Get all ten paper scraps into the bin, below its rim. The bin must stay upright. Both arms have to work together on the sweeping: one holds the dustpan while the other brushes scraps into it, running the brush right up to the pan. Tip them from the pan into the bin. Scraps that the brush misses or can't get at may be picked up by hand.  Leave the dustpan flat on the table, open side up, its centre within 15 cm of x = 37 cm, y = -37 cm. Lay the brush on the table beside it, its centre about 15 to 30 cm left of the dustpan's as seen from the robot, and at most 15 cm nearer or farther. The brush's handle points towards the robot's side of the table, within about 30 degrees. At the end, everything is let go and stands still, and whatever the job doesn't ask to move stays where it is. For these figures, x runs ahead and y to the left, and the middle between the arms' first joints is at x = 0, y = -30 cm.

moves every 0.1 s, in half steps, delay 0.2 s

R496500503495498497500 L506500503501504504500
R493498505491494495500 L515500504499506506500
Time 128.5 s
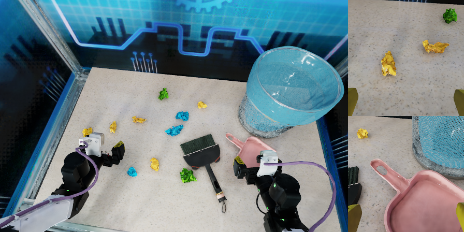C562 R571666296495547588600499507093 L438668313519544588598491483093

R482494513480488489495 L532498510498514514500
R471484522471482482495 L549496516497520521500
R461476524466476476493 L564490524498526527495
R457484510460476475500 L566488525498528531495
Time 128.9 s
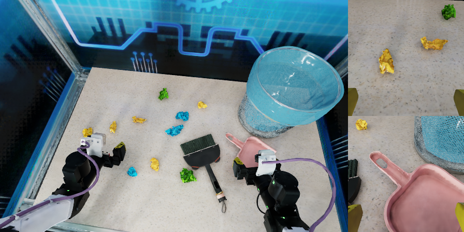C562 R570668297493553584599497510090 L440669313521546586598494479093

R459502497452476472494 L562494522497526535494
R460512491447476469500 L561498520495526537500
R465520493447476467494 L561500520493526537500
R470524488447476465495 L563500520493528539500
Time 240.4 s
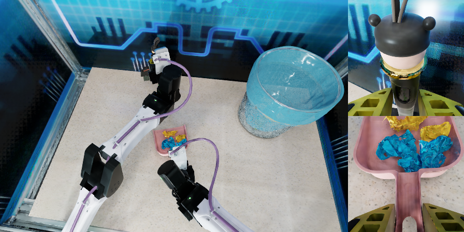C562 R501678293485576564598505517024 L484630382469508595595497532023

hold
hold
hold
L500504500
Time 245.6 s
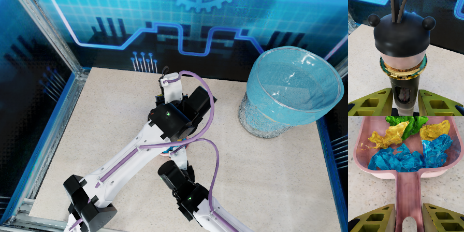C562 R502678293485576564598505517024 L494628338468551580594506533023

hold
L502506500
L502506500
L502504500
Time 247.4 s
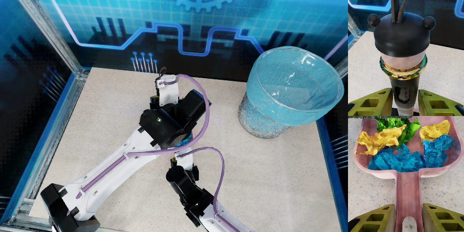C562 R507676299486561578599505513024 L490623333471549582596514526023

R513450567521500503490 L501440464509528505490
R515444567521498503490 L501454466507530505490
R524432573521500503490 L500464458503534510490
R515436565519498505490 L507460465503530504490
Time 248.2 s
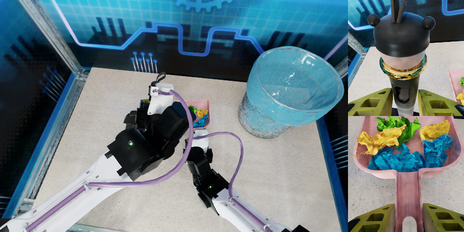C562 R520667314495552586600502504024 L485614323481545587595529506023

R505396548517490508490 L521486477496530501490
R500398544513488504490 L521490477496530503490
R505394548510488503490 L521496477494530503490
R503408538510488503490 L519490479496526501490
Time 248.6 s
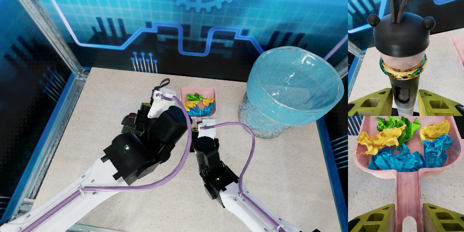C562 R524656322495545589600504503024 L486617321486549586593536495023

R503408536508490503490 L519490479496526501490
R501408536504490501490 L519492477494528503490
R502396544504490501490 L517498475493528505490
R501410536504490501490 L517494475494526503490
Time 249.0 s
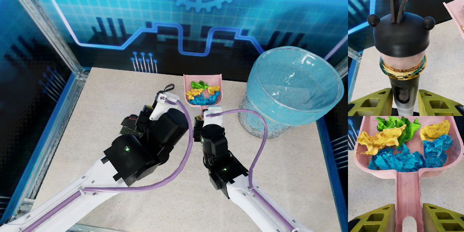C562 R527646328495543590600505503024 L487621319489552584590542486023

R507420533500490500490 L515494474495526505490
R508428531496490499490 L512496470495528509490
R511416539496490499490 L512498466493530511490
R505436534498492498490 L512494468495526507490
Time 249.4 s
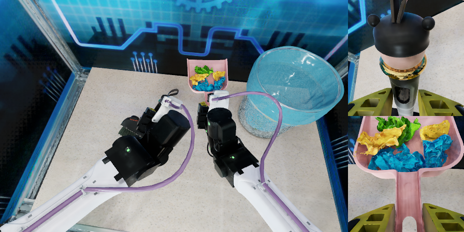C562 R530632334496541591600505502024 L488624318492556583585547477023

R510454531494492497490 L514494466497528508490
R516474528489490495490 L513498464495532511490
R525466533489490495490 L513500460496534515490
R518476528492490497490 L516490470499530506490
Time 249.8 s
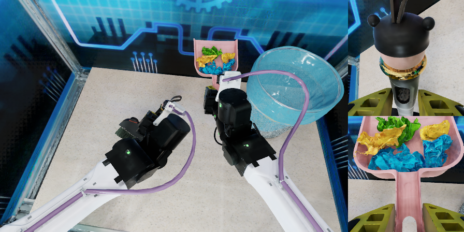C562 R534617338497538592600506500024 L488627316493559581579553468023

R523472519496490499490 L520492471499530506490
R528474514496488499490 L523494473497532508490
R536470515498490498490 L524498472497534510490
R550456511504490499490 L529502474495536511490
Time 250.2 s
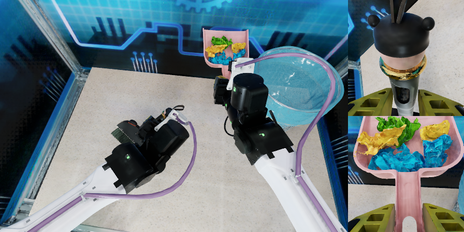C562 R541610341499540592600505499024 L487631313494561579569559459023

R555454505506490501490 L533508475494538513490
R550458497506488501490 L533508477493538511490
R555448486506488501490 L535516479493538511490
R557438476506488501490 L537526479490538514490
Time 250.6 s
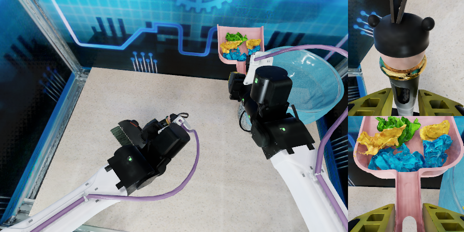C562 R552608342501541591600505496024 L489633311497564577557564449023

R557432472508488499490 L540528480490536514490
R560440470502492500490 L540534480490536514490
R560450470496492501490 L540540480488538516490
R556460470492492501490 L538538481490536515490
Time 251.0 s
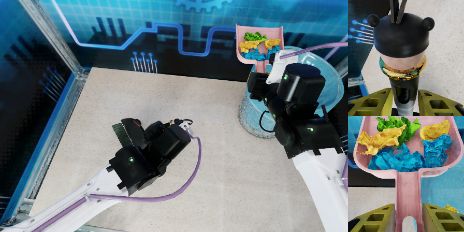C562 R565605340504543590600505494024 L491636310500567574545566440023

R554466468488494502490 L535536479490536515490
R546474467484494502490 L534534479492534513490
R536480471484494502490 L532532480491530511490
R520490481486492504490 L528528482493526507490
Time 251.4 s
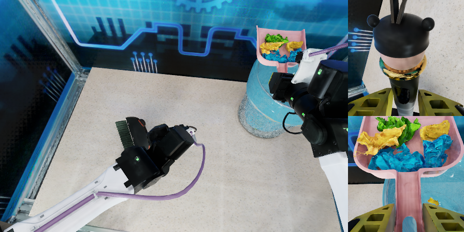C562 R578602336508548587599504489024 L493640309502570571531568433023

R513510488484492504490 L526526482493524505490
R509518493484492504490 L524522481494522503490
R508520497484492504490 L522522481494520503490
R508520501486492504490 L522522481494518501490
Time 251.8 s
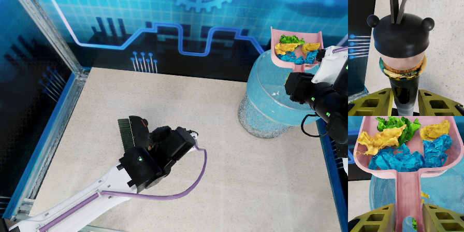C562 R584598331510552585599504486024 L494642308503571570522568430023

R506516503489492506490 L524518483496518501490
R505514503491492505490 L524518483496518499490
R505512503491492505490 L524520483496518499490
R503512504491492505490 L522518485496516499490
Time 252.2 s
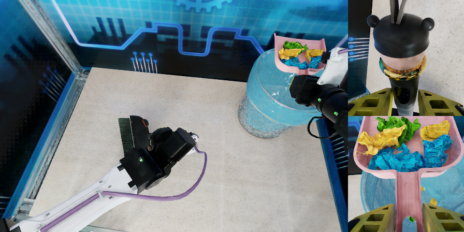C562 R588600329512558580598504483024 L495643308503572569517568429023

R499512506493490505490 L524514485496516499490
R495512509495490505490 L524512487495514497490
R491512511497490505490 L524512487495514497490
R490508514499488504490 L522512487495512495490
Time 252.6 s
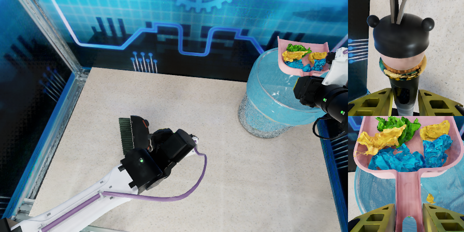C562 R590601327512562578598504481024 L495644307503572569514568428023

R490506515501488504490 L522510487495512495490
R490504517501488504490 L519508489497510494490
R492504515500492502490 L513506492499508496490
R493502509500494502490 L508502497
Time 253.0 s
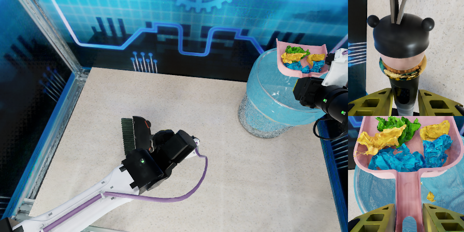C562 R590601327511563577598504483024 L496646306505574568512567426023

R494500503 L502494500
R496498501 L500490502
L498490500
L498492500
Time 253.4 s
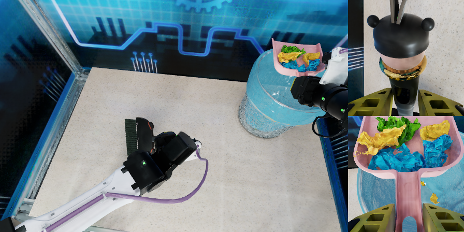C562 R589602329507563577599506486024 L498647305508574567510566426023

L496492499
L496492499
L496492499
L498490500
L498490500
L498490500
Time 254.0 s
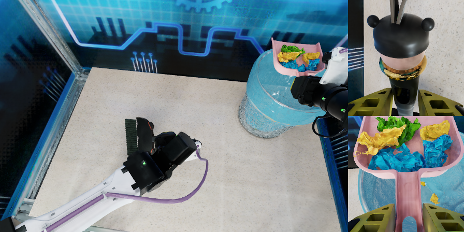C562 R589602329507563578599506486024 L498647305508574567510566426023

L498492500
L498494500
hold
hold
hold
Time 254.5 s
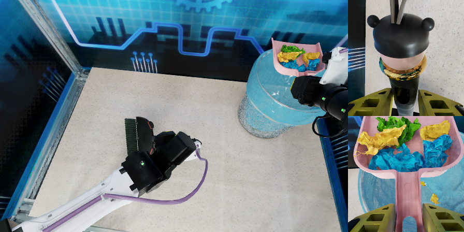C562 R589602329507563578599506486024 L498646305509574567511566426023

R502500500502512516490
R500500500504524532490
R500500500508546557490
R502500500509562580490
R500500500511576597490
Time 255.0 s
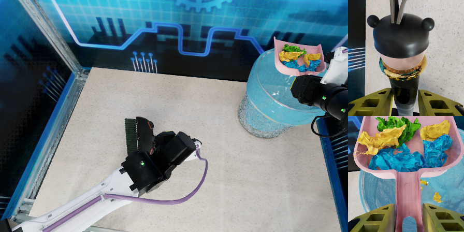C562 R589602329507563578597513481024 L498646305509574567511566426023

R500500500513584609490
R500500500514588615490
R500500500514590619490
R500500500514592619490
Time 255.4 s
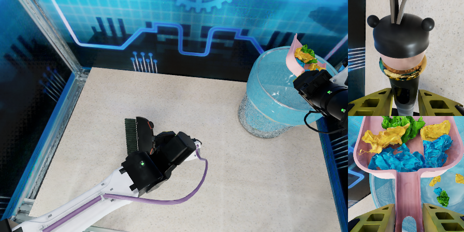C562 R588602329507562578576547456024 L498646305509574567511566426023

R500500500514590619490
R500500500513582609490
R500500500512576599490
R502500500509560578490
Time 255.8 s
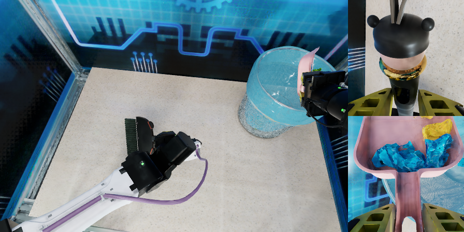C562 R588602329507562578508578438024 L498646305509574567511566426023

R502500500508546559490
R500500498505528538490
R500500498503518524490
R500502498502510512490
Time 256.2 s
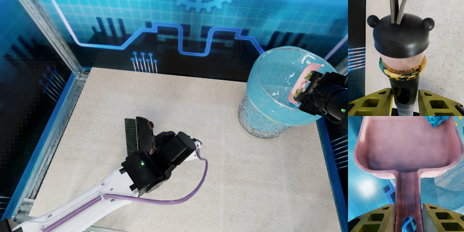C562 R588602329507562578463575445024 L498646305508573567511566426023

R500500498501506508490
R500500498
hold
hold
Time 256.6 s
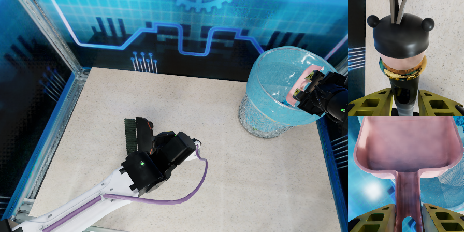C562 R588602329508562578455572447024 L497646305508574567511566426023

hold
R500502500499482476490
R500500498495462452490
R500498500493436418490
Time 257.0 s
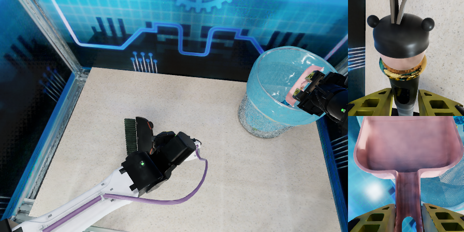C562 R588602329508562578454572448024 L497646305508574567511566426023

R500492500492418394490
R502492500490406380490
R500492500489400372490
R500490500488398368490
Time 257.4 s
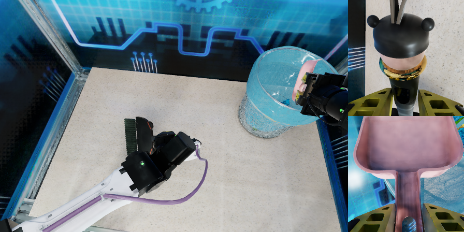C562 R588603329507563577496578437024 L497646305508574567511566426023

R502492500490396366490
R493486495494420398490 L500500498498502500490
R486482490499446434490 L499500496498504502490
R471470478506462459490 L498502488497510506490
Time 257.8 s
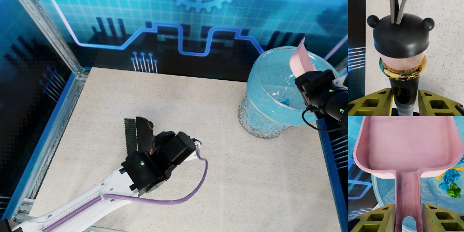C562 R588603329507563577565556449024 L497646305508574567511566426023

R457450466512470470490 L498500482495518511490
R445426453523470475490 L496500474496524515490
R437408450531468476490 L495500466494530517490
R440404448537470477490 L496504456493538519490
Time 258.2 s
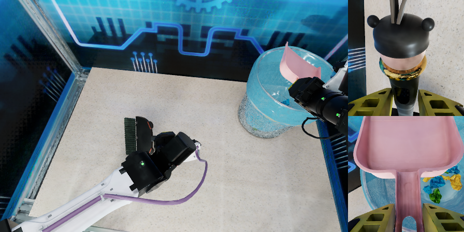C562 R586605326506565576583539460024 L497646305508574567506566426023

R447406449541470476490 L493514448489544524490
R448418457545468476490 L490528443486550530490
R448426463549468475490 L490534439484554532490
R439446470549466473490 L491540437484556532490
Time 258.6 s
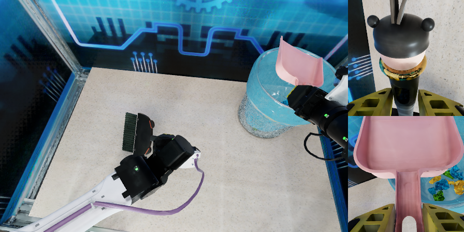C562 R579596316502555583591534475024 L497643301511574566490567426023

R430462475547462471490 L491542437484558532490
R422480478541462472490 L492542443484554530490
R422492478535462473490 L493542448485548526490
R424496478529466476490 L494542452487544524490
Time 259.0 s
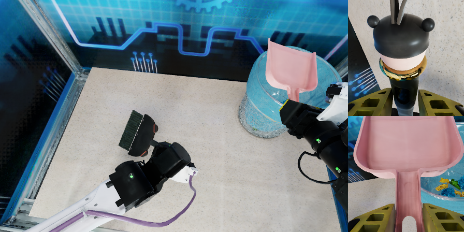C562 R571597310494543590596527493024 L496646294514579560463560429023

R430502473526468480490 L494544454487540522490
R435508468522470483490 L496542456487538520490
R438516462520472483490 L494542458486536518490
R452500470518476487490 L495538462488530514490
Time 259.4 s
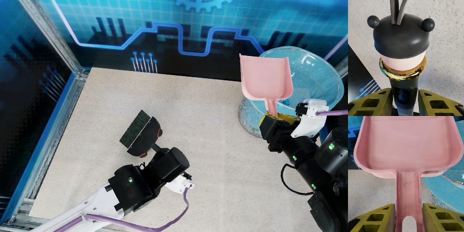C562 R561604306484540590598518509024 L495649290516582555444553436023

R459506467517478490490 L493540463488530514490
R465514464515480492490 L495540462488530514490
R462532455511478492490 L495542460486532516490
R467512468511480494490 L497536466487526512490
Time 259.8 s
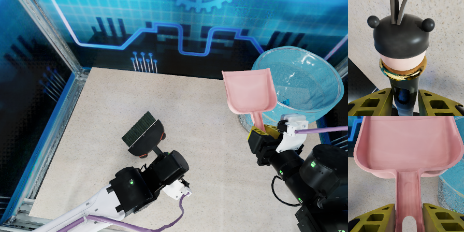C562 R556611301478540589598513518024 L495652288516584552435548442023

R474514471511482494490 L497540464487528512490
R480522470510484497490 L493548463486530514490
R483540462508484497490 L493552461486530516490
R487548465503484495490 L497552462486532514490
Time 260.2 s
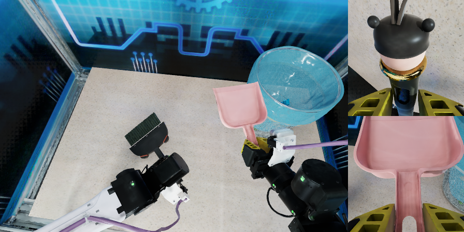C562 R553619295474542587597512523024 L495654286517585549426544449023

R494550473503484495490 L499552462486532514490
R495544478503484495490 L497554464486530514490
R502550482503486494490 L499556466486530514490
R500550484501486492490 L499558466486530514490
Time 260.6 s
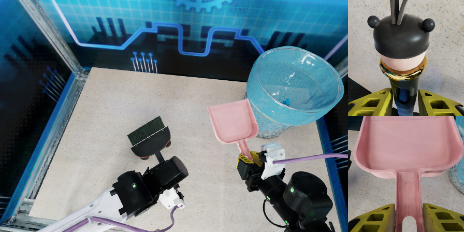C562 R552632289470547583595512528024 L494658283516588545418537457023

R500550486501486492490 L499560466486528514490
R500554488499484492490 L499564466486528512490
R500564488497482490490 L500566468486526512490
R498574488492482489490 L500568468486526514490
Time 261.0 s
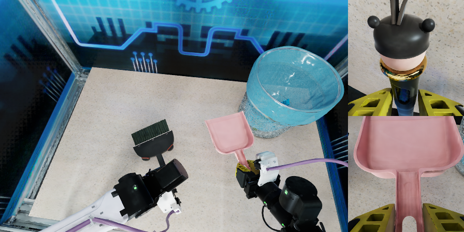C562 R553644285469554578595511530024 L494660280515589542412532466023

R496578484490480487490 L500568470486526514490
R496578482490478487490 L500568468484526514490
R497576480490478487490 L498568468484526512490
R494554487495480491490 L496562470485520510490
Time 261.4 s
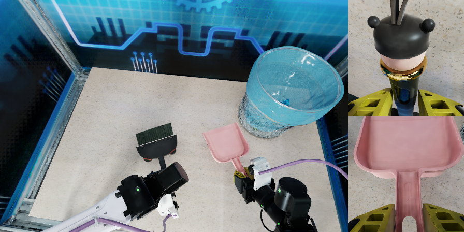C562 R555657282468561572594509533024 L494664278515590540407527474023

R492548487495482493490 L496564470485520510490
R492542489497482494490 L496564470485518510490
R492546487495484495490 L496566470485516510490
R492544487495484495490 L496564470485514508490
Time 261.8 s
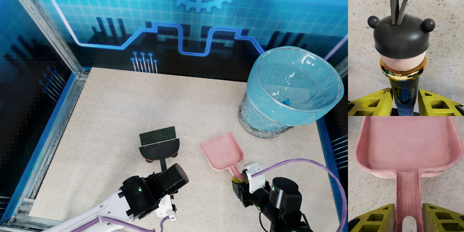C562 R555669278467569564592507539024 L494667277515591538404523482023

R493526493499486496490 L496556472485512508490
R492518497502488498490 L494560475485510506490
R492514499502490500490 L495562476487510506490
R492516497500492500490 L495566476487508506490
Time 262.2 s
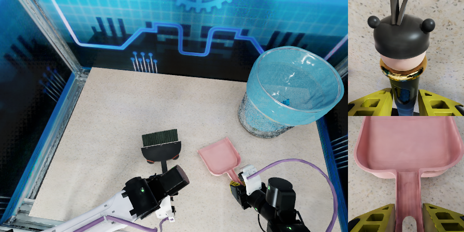C562 R556676276467573560590506542024 L494670276514592536403521485023

R491516495498492500490 L493566477487508506490
R492512497500492500490 L495558476486508504490
R492508497500492500490 L493556477486506504490
R492506497500492500490 L493556477486506504490
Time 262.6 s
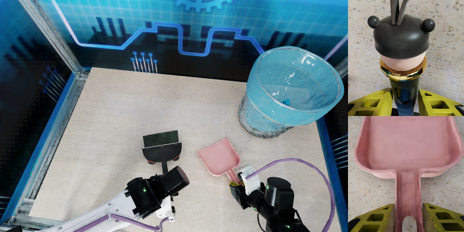C562 R556677276467574559590506543024 L494674276514592536403520486023

R492504497502494502490 L493558477487506506490
R492504497500494502490 L491556475485506506490
R492504497500494502490 L491550475487506506490
R492504497500494502490 L491546475486506504490
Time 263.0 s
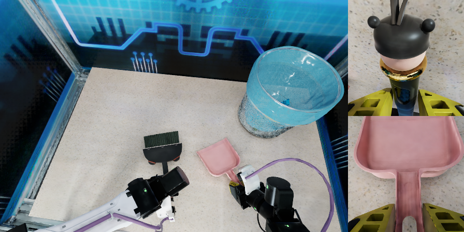C562 R556678276467574559590506543024 L494676276514592536403520487023

R494502497 L491544475487506506490
R496502499 L491544475487506506490
L491544475487506506490
L489538477487506506490
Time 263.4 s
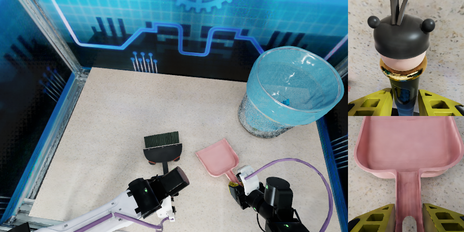C562 R555678276465574558589506545024 L494676276514592536403520487023

L494524483490504503490
L501508492
hold
hold
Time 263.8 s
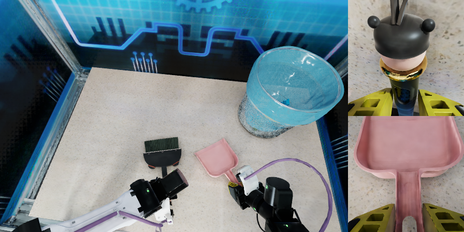C562 R555678276465573558589506546024 L493681273513594530402517488023

hold
hold
R500500500500500498519 L498500500500500500520
R500500500500500498519 L498500500500500500520
R500500500500500500517 L498500500500500500518
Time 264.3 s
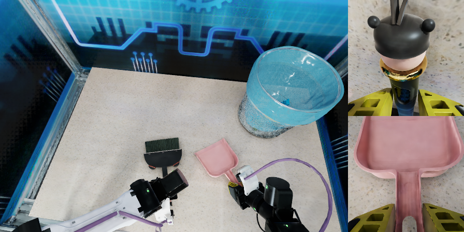C562 R555678276465573558588506546024 L493681273513595530402518488023

hold
L496500499
L496500501
L496500499
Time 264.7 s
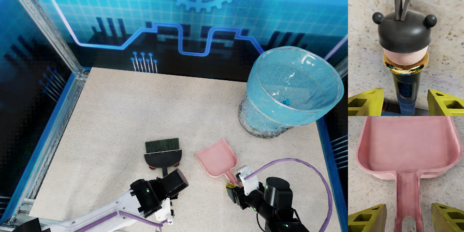C562 R555678276465573558588506546042 L494681273514594530402518488041

R500500498 L496500499
R500486498500500498505 L496486499500498502505
R500472498500500498505 L496472501500498500505
R503444494500500500515 L494442499500498500516
R505414489500502500513 L491412495502500500514
R507388479500500500529 L485376490503500495529
R509382460496500499523 L473360481503498495523
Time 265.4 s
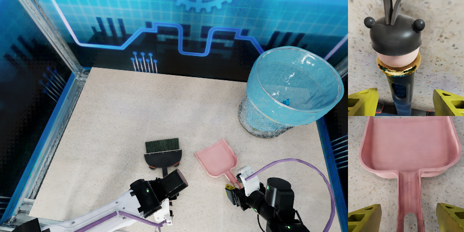C562 R555675275465573558588506546056 L492680272512595529402516488055

R509408446490500499523 L466376476502498500523
R506432441486500500512 L462400473498500502512
R503470449482500500506 L471440478497498505507
R503488463484500502500 L478464485497498505500
